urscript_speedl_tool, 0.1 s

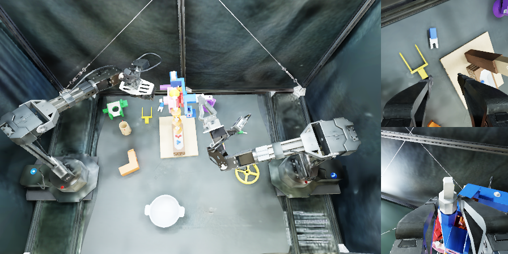R 43 658 409, -34 -36 87, -3 93 37, 24. L -166 882 550, 36 92 16, 89 -29 -34, 33. Camera 1043, 1 90 43, 100 -2 0

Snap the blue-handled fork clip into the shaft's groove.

speedl(in_tool([0.000, 0.000, 0.000, 0.00, 0.00, 0.00]), a=5) # right
rq_move(178) # right
speedl(in_tool([0.028, -0.006, 0.139, 0.44, -0.06, 0.04]), a=5) # left
rq_move(117) # left
